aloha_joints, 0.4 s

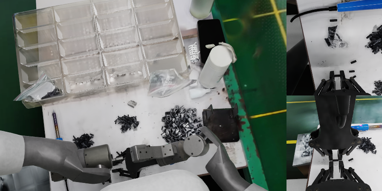R joints -12 17 -28 -94 -10 -4 58, 214 81 40, -1 93 -37, 100 1 0, 13. L joints -90 30 132 -122 97 -54 -15, 213 108 37, -1 0 -100, 100 1 -1, 13. Camera 105 17 1117, 28 -5 -96, -19 -98 0
[-1.574, 0.528, 2.295, -2.135, 1.693, -0.949, -0.264, 0.18, -0.212, 0.293, -0.483, -1.638, -0.182, -0.064, 1.004, 0.17]

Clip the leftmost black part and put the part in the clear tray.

[-1.574, 0.528, 2.295, -2.135, 1.693, -0.949, -0.264, 0.00, -0.217, 0.300, -0.477, -1.639, -0.180, -0.067, 1.007, 0.19]
